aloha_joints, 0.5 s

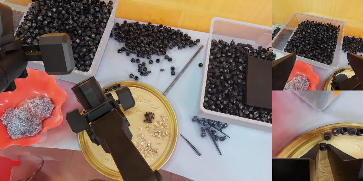R joints 44 110 63 -11 3 5, 330 154 18, 42 33 -85, 61 -79 0, 11. L joints 16 73 84 -52 1 1, 341 243 316, 73 19 -65, 24 -97 -1, 86. Camera 166 6 657, 34 7 -94, 20 -98 0
[0.278, 1.275, 1.460, -0.899, 0.018, 0.026, 1.00, 0.774, 1.925, 1.099, -0.184, 0.058, 0.093, 0.13]

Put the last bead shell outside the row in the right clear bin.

[0.278, 1.275, 1.460, -0.899, 0.018, 0.026, 1.00, 0.773, 1.881, 1.116, -0.245, 0.054, 0.094, 0.08]
